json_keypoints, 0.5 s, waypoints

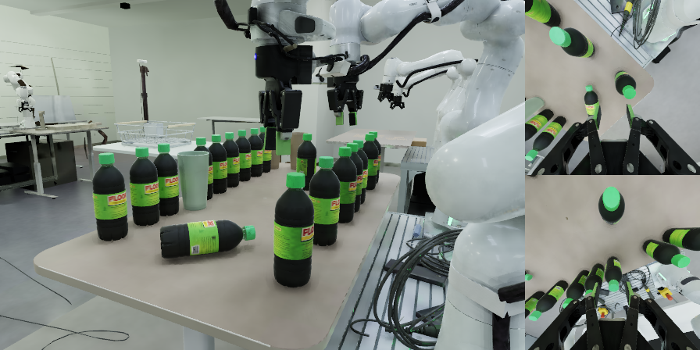R 337 -117 240, -6 3 -100, -44 -90 0, 56. L 335 406 229, -1 -1 -100, -67 74 0, 56. Camera 98 962 315, 42 -88 -22, -90 -43 1
{"right": {"points": [344.5, -120.0, 359.6, 353.2, -82.6, 239.8, 320.3, -150.5, 240.0]}, "left": {"points": [336.4, 407.0, 349.3, 309.2, 434.0, 229.3, 360.6, 377.6, 229.2]}}

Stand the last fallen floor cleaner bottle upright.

{"right": {"points": [457.5, -161.3, 370.8, 440.0, -125.3, 251.5, 449.2, -200.4, 251.5]}, "left": {"points": [421.1, 370.2, 274.2, 385.2, 388.4, 154.9, 437.2, 332.3, 155.2]}}
